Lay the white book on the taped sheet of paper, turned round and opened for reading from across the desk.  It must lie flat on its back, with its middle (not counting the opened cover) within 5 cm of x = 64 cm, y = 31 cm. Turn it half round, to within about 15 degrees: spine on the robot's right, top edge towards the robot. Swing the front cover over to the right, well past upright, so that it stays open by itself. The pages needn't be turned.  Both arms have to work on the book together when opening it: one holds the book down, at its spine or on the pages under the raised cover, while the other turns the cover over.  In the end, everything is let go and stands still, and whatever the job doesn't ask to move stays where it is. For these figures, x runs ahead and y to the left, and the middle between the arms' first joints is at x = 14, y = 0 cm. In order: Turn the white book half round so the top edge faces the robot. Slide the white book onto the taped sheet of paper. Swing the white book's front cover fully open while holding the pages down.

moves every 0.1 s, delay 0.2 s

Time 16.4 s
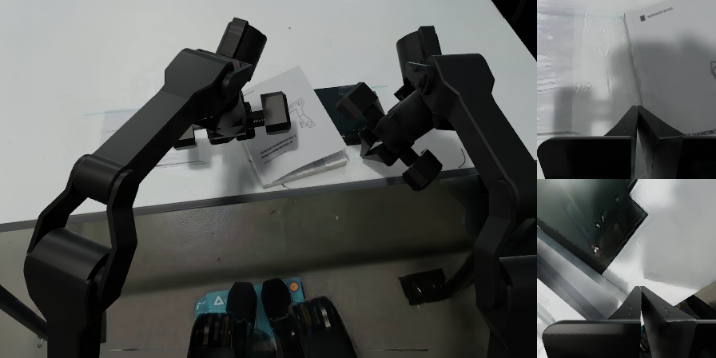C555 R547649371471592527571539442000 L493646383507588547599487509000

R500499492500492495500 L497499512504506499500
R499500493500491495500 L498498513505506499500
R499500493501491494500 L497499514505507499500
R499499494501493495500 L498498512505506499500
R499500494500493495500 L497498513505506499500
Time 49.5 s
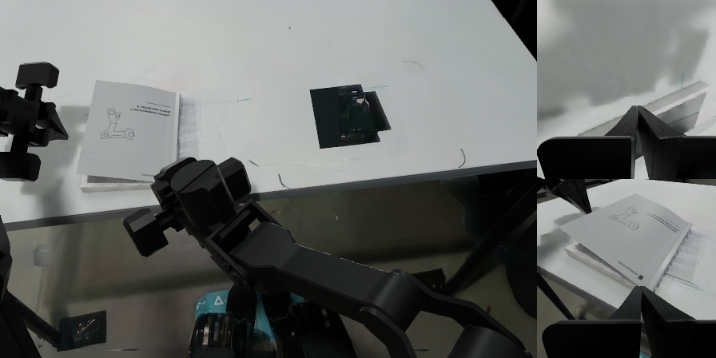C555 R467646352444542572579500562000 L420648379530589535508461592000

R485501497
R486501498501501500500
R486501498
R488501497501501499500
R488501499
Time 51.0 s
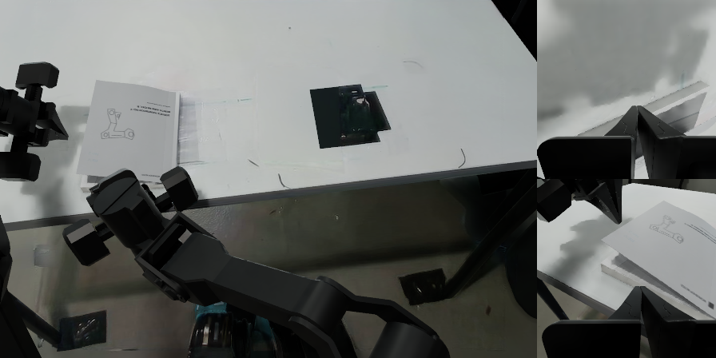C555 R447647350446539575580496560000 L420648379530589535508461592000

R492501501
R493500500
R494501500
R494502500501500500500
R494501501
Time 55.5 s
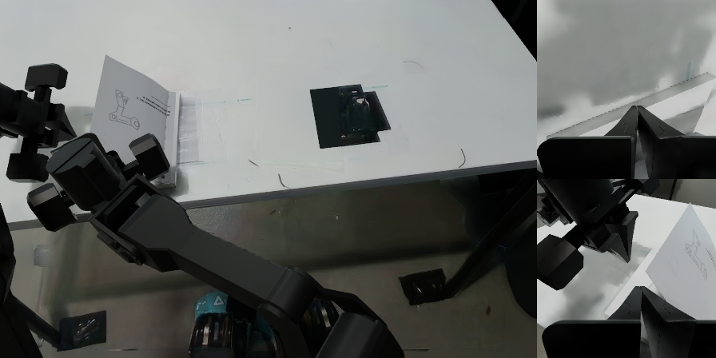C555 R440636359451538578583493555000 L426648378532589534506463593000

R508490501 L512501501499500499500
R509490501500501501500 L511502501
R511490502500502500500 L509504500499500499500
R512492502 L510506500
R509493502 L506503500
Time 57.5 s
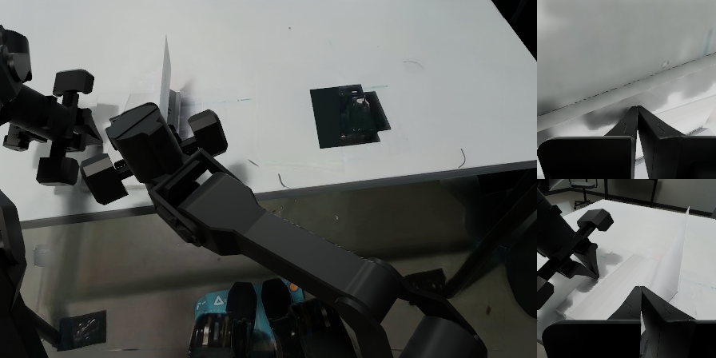C555 R463625362459538583588493547000 L434652379534588533506463593000

R510500500 L500504500
R510501501500501500500 L500504499
R512504501500502500500 L499504500
R513505500 L500504500
R515505502500502500500 L500504500
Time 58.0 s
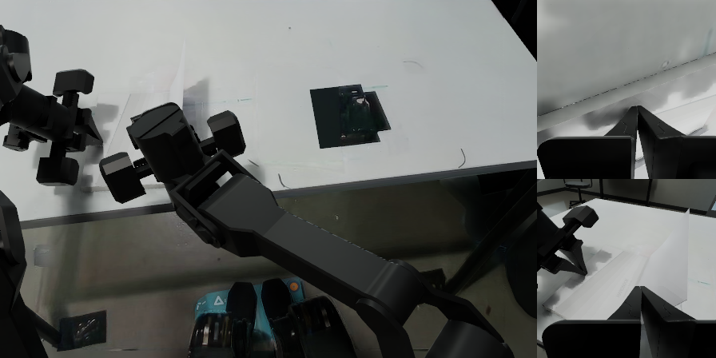C555 R469626362461538584589493545000 L434652379533588533506463593000

R514505501500503500500 L500504500
R514504501 L500503500
R511504501 L499504500
R510505501500501500500 L500504500
R510508500500502500500 L500504500
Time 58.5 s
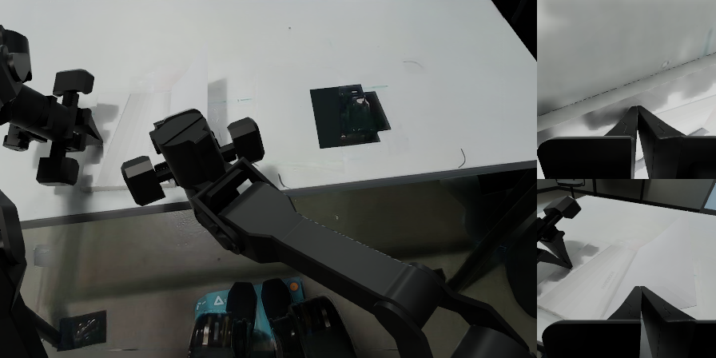C555 R476629363464538585591493541000 L434652379534588533506463593000

R511509500 L499504499
R512509500500502501500 L500504500
R512509501 L500504500
R511510500500502500500 L500504500
R508505500 L500503500
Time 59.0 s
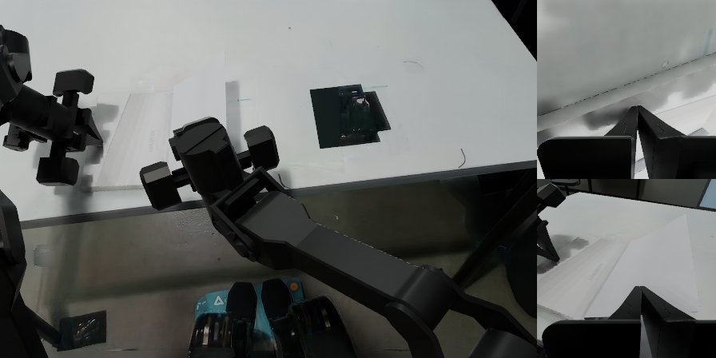C555 R482633363467538586592493539000 L434652379534588533506463593000

R506509500 L500504500
R507509500 L500504500
R506511500 L500503500
R506510500500501500500 L500505500
R506508500 L500503500
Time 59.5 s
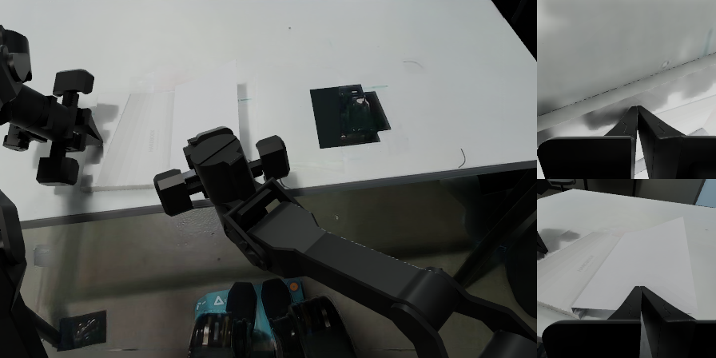C555 R485637363468538587593493537000 L434652379534588533506463593000

R505507500 L500504500
R505506500 L500503500
R503504500 L500504500
R501505500500501501500 L500504500
R501504500 L500504499
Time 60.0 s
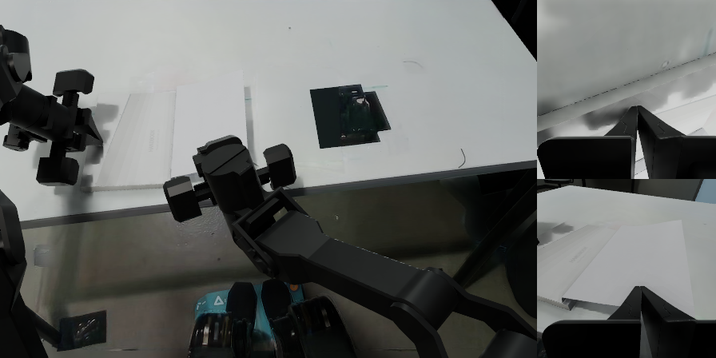C555 R487641363469538587593493536000 L434652379534588533506463593000

R501506499 L500504500
R501505500 L500504500
R501505500 L500504500
R501504500 L500503500
R501504500 L500504500
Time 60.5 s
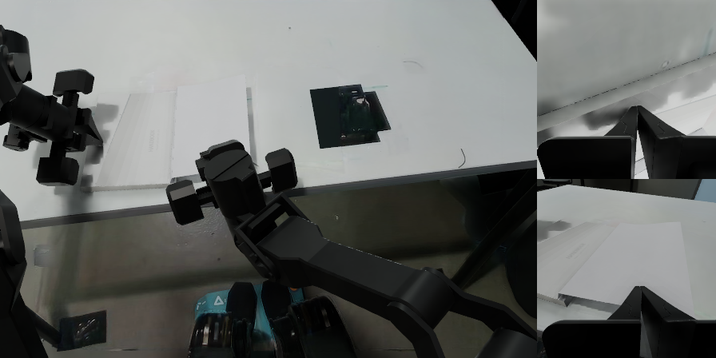C555 R488643363470538587593493536000 L434652379534588533506463593000

R501505500 L500504500
R501504500 L500504500
R501504500 L500505500
R502504500 L500504500
R501504500 L499504499
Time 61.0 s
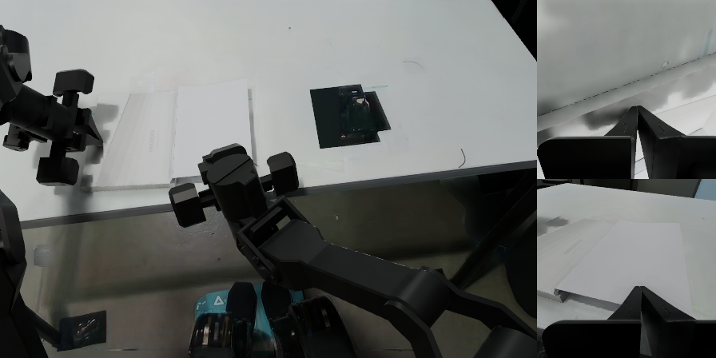C555 R489645363470538587593493535000 L434652379534588533506463593000

R501504500 L500504500
R501505500 L500504500
R501504500 L500504500
L500504500
L500504500
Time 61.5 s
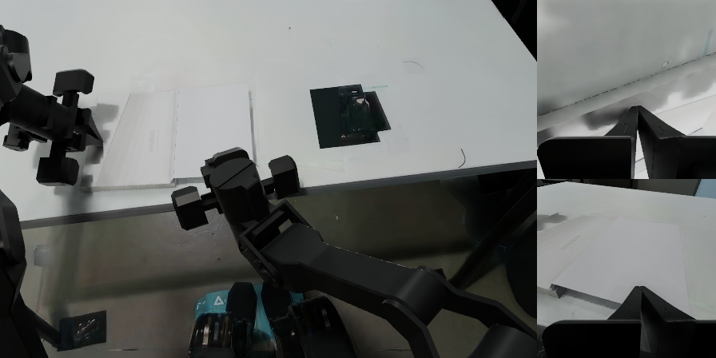C555 R489647363470538587593493535000 L434652379534588533506463593000

L500504500
L500504500
L500504500
L500504500
L500504499
L500504500
R501482490500499500540 L495485497499500499540
R504466481499497500540 L489464494499499499540
R510455480497496501540 L481456489500495499540
R517454485495496502540 L479456484502492499540
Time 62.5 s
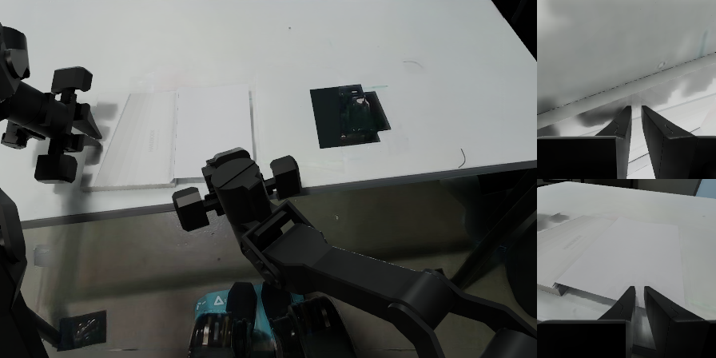C555 R490638358467539586592494538038 L430644377534588533504464593039

R522456488494496502539 L477459483503490499537
R522456488494496502527 L477459482502490498525
R513474493496498501506 L486475489501494499500
R504490498 L495491496
L501502501
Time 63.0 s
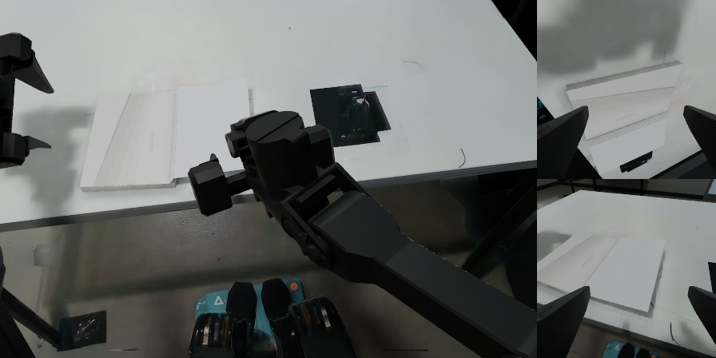C555 R498620353461544581590500543086 L421626370530587540491461592087

hold
hold
hold
hold
hold
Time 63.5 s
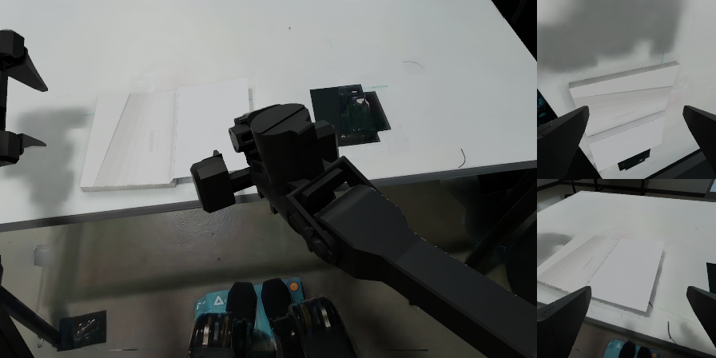C555 R498620353462545581590500543086 L421627371531587539491462592086

hold
hold
hold
hold
hold
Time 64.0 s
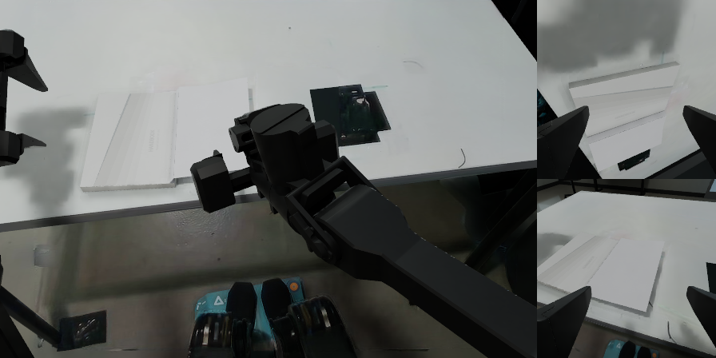C555 R498620353462545581590500543086 L421627371531587539491462592086

hold
hold
hold
hold
